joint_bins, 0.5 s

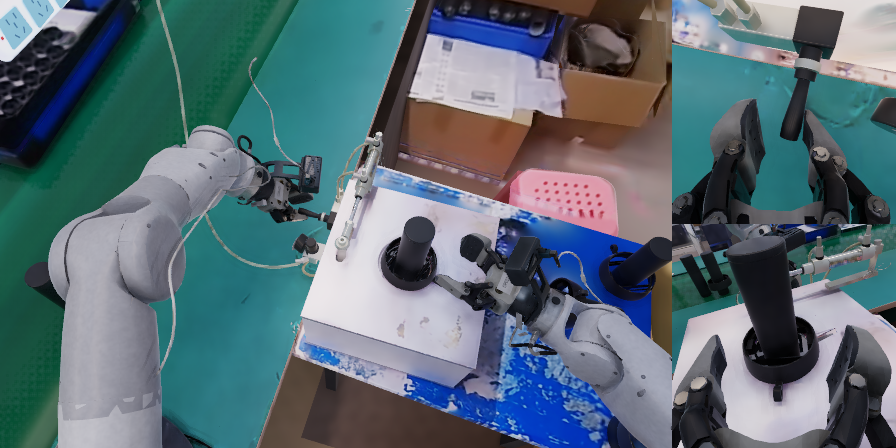R joints -7 -36 -10 -97 -5 -30 -8, 485 -26 229, 30 95 0, 94 -30 -14, 85. L joints 162 67 -97 -54 12 -46 38, 579 269 96, 25 -58 -77, -96 -25 -13, 32. Camera 116 56 911, 48 15 -87, 30 -95 0

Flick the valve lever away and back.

129 136 127 120 140 135 134 172 119 126 130 112 128 136 125 61
